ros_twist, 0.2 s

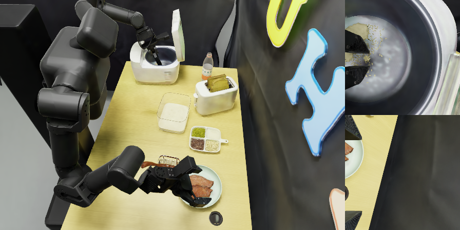R 477 -322 222, 78 23 -58, 27 -96 -2, 108. L 215 561 91, 31 11 -94, 35 -94 0, 23. Camera 360 -706 1071, -3 65 -76, 100 5 0

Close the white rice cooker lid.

right_twist: {linear: {x: 0.000, y: 0.000, z: 0.000}, angular: {x: 0.00, y: 0.00, z: 0.00}}
right_gripper: {position: 0.108}
left_twist: {linear: {x: -0.043, y: -0.004, z: 0.239}, angular: {x: 0.00, y: -0.01, z: 0.01}}
left_gripper: {position: 0.024}
